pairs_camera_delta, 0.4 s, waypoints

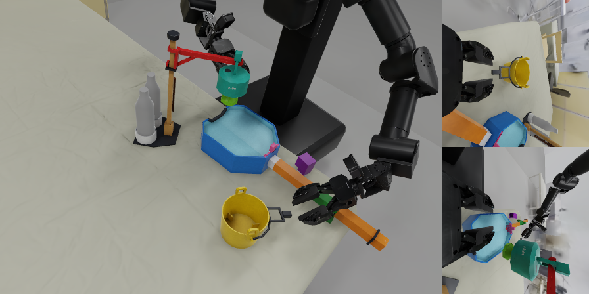R 70 -237 1163, 53 84 -9, -75 41 -52, 40. L 227 184 945, -88 43 21, -19 -73 66, 40. Camera 865, 13 -68 -72

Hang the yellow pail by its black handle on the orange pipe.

R: position x=+0 y=+0 z=+0 grip=-1 | L: position x=-30 y=+15 z=+7 rotation rx=-0.1 ry=+0.6 rz=-0.5 grip=+1
